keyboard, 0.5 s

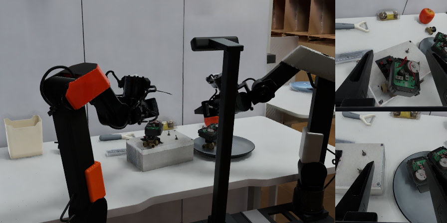R 121 356 1317, -48 34 81, 86 0 51, 63. L -71 331 1235, 13 21 97, 97 -24 -7, 68. Camera 528, 0 26 96, 100 0 0

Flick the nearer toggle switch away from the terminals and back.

L> a52 f1 w45 k6 q6 l18
